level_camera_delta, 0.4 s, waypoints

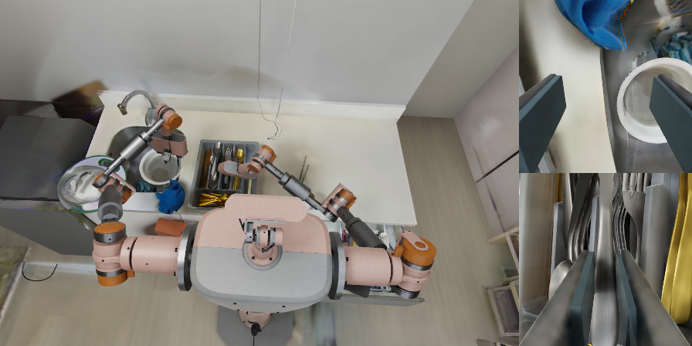R -117 1189 668, -41 82 39, 89 45 0, 12. L -360 1164 704, -7 98 -16, -98 -4 19, 51. Camera 1293, 2 87 49, 100 -2 0

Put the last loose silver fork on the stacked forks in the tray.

R493516500499501500488 L500500500500500500499
